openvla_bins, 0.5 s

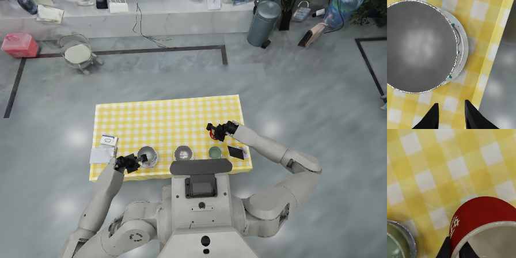R 146 47 1340, -37 25 89, 33 -86 38, 8. L -348 217 1226, 22 18 96, 33 91 -25, 24. Camera 1361, 1 -35 -94

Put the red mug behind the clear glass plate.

41 116 132 128 102 58 0 128 128 128 128 128 128 71
